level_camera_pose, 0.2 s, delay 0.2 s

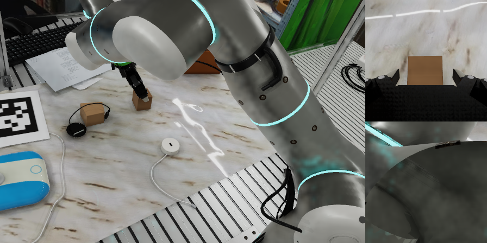R 35 771 885, 49 86 15, 40 -7 -91, 80. Camera 831, 16 70 70, 97 -23 0
R509693471549586515540493409080

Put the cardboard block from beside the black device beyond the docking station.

R507688468546586523551496414080
